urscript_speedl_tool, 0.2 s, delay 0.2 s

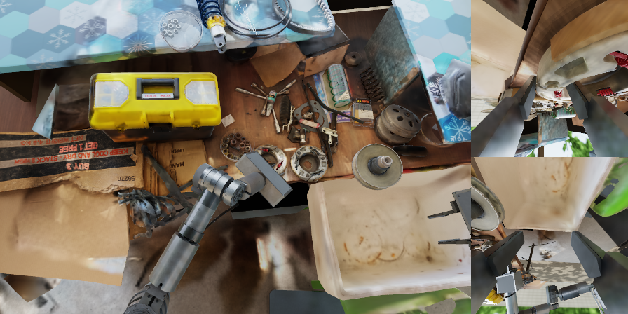R 485 701 42, -36 93 -7, 20 1 -98, 54. L 115 825 225, 43 82 39, -66 -1 75, 34. Camera 851, -2 95 31, 100 2 0

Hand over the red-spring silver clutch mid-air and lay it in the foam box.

speedl(in_tool([0.000, 0.000, 0.000, 0.00, 0.00, 0.00]), a=5) # right
rq_move(87) # right
speedl(in_tool([-0.004, -0.004, -0.004, 0.01, -0.01, 0.00]), a=5) # left
rq_move(255) # left
